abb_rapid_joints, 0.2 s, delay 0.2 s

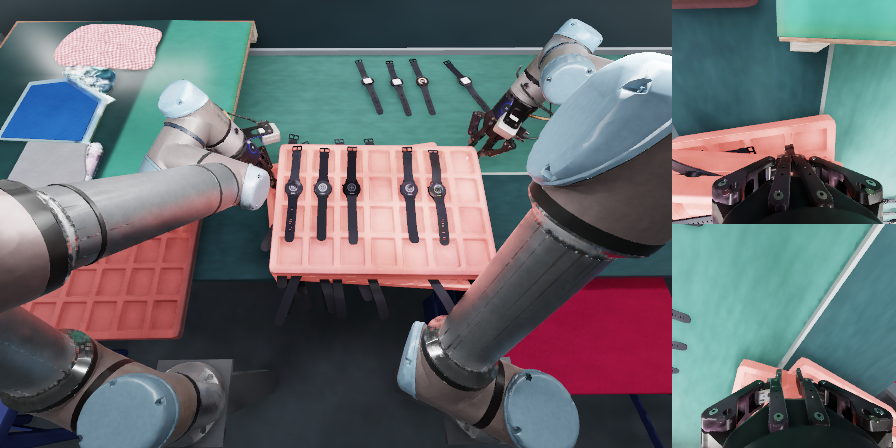R joints 65 -63 93 -101 -78 -146, 574 -368 81, -19 33 -92, -87 -49 0, 25. L joints 69 -73 121 -147 -111 68, 498 152 60, 0 -39 -92, 100 -1 0, 0. Camera 73 1 759, 40 -1 -91, -1 -100 1
T_ROB_R: MoveAbsJ [64.6,-63.0,92.6,-101.2,-77.8,-146.2], vmax, fine, tool0;
T_ROB_R: g_MoveTo 25.2;
T_ROB_L: MoveAbsJ [68.6,-73.3,121.3,-146.6,-110.7,68.4], vmax, fine, tool0;
T_ROB_L: g_MoveTo 0.5;

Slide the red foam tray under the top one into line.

T_ROB_R: MoveAbsJ [63.3,-64.3,94.6,-101.7,-77.4,-146.4], vmax, fine, tool0;
T_ROB_R: g_MoveTo 24.5;
T_ROB_L: MoveAbsJ [67.6,-72.8,119.8,-145.5,-111.4,69.3], vmax, fine, tool0;
T_ROB_L: g_MoveTo 0.0;
